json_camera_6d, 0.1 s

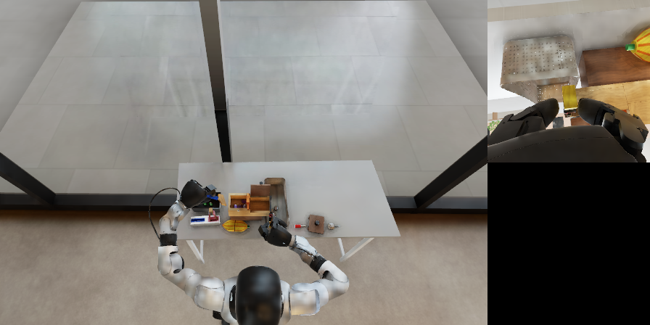R 117 252 1147, -8 -39 92, -99 -4 -11, 20, tips -19 85 123, -18 113 115, -53 60 56. L -131 129 1070, 45 8 89, 67 -68 -28, 12, tips 1 73 125, 0 92 128, 42 40 58. Camera 1204, -1 -53 -85
{"right": {"position": [0.117, 0.252, 1.147], "rotation": [-0.081, 0.920, 0.384, -0.993, -0.042, -0.109], "gripper": 0.020, "thumb": [-0.019, 0.085, 0.123], "index": [-0.018, 0.113, 0.115], "middle": [-0.053, 0.060, 0.056]}, "left": {"position": [-0.131, 0.129, 1.070], "rotation": [-0.588, -0.725, 0.358, 0.674, -0.684, -0.278], "gripper": 0.012, "thumb": [0.001, 0.073, 0.125], "index": [0.000, 0.092, 0.128], "middle": [0.042, 0.040, 0.058]}}

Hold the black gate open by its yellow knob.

{"right": {"position": [0.115, 0.259, 1.151], "rotation": [-0.063, 0.931, 0.361, -0.994, -0.026, -0.107], "gripper": 0.030, "thumb": [-0.020, 0.084, 0.123], "index": [-0.018, 0.113, 0.115], "middle": [-0.053, 0.060, 0.056]}, "left": {"position": [-0.131, 0.129, 1.070], "rotation": [-0.588, -0.725, 0.357, 0.675, -0.684, -0.277], "gripper": 0.000, "thumb": [0.001, 0.073, 0.125], "index": [0.000, 0.092, 0.129], "middle": [0.042, 0.040, 0.058]}}
